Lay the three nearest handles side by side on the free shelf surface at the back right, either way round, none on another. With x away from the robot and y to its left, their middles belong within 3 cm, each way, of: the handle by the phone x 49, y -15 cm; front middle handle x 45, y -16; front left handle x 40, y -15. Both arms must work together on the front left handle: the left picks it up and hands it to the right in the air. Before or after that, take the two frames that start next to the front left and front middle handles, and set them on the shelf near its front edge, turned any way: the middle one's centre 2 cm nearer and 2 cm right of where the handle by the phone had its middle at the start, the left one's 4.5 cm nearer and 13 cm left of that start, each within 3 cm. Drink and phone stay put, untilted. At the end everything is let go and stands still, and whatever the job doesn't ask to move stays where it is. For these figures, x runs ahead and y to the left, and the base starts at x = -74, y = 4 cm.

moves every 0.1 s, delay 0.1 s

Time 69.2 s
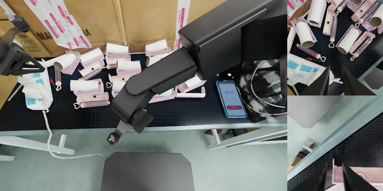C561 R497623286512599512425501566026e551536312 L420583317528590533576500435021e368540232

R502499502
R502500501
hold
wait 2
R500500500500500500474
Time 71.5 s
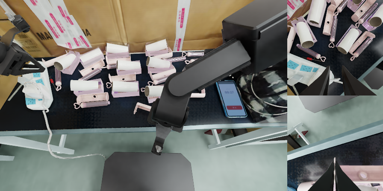C561 R523617285507598518405501530001e574529311 L420583317528590533576500435021e368540232

R554496504498483500500
R554495506499483500500e569500471
R549495506499486501500e564499469
R540497501497490502500
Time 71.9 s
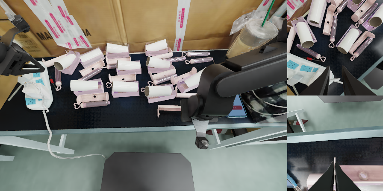C561 R545617291502598519400501505001e599528302 L420583317528590533576500435021e369540232

R528499497498491500500
R520499499499493499500
R510505503500495500500e509500494
R506510504e507511494
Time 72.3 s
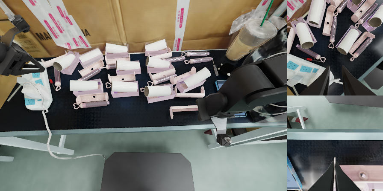C561 R556618292499598518400501493001e611525295 L420583317528590533576500435021e368540232

R501513499
R500513501
R499506503
R500503499e500506499
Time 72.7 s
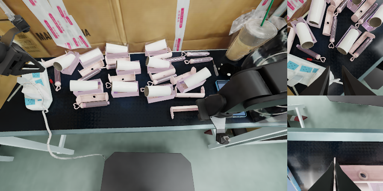C561 R557622293499598518400500493001e613529294 L420583317528590533576500435021e368540232

R498501498e500505499
R497500496
R499500496
R499500496
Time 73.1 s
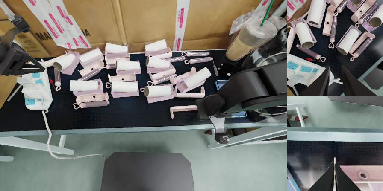C561 R557623294499598518400500493001e613530294 L420583317528590533576500435021e368540232

R499500497
R499500498
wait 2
R500500499499500500524
R500500499499500500524
R500499501500500500517
R500498502
R500498502
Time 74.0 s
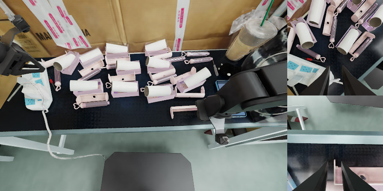C561 R557623293499599517400500493023e613530294 L420583317528590533576500435021e368540232

R500498502
R500498501
R500492500 L503501499501505502500
R500484501 L506503499501509503500
R499476502 L509504499501513505500
R498472504502501501500 L513506499502517506500
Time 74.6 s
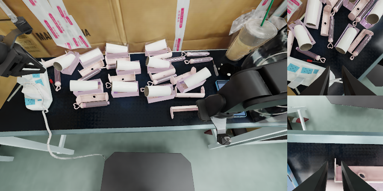C561 R557620292500599515400501493023e614529293 L422583316527591531569504428021e369540233

R499470503502508501500e512495491 L515508500502518505500e503503515
R497468502502513501500 L514508500501517505500e503501516
R495468506502516502500 L512507500501517506500
R495470504501517503500 L514507500501518505500
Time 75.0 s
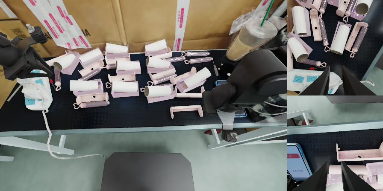C561 R557608291504599515400503506023e617525291 L427585314527593527547512412021e370542239

R498472512503520502500e501471500 L516508500501518505500
R502475515502520501500e497455503 L514507501502517506500e505501519
R508476519502518498500 L515506501502517505500e504498520
R504481516501519501500 L513506499501518506500
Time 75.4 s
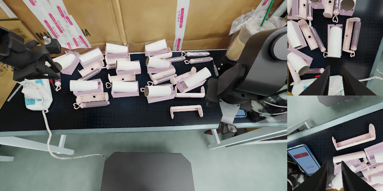C561 R556597293504599514405499532023e618518290 L432588313524594522521517404021e372544245

R505487517500518501500 L515507500501518506500
R505488522500519502500 L516508501501518505500
R504490525500520503506 L516506501502518505500e507498522
R505492525500520503506 L514506501502517506500e506494522
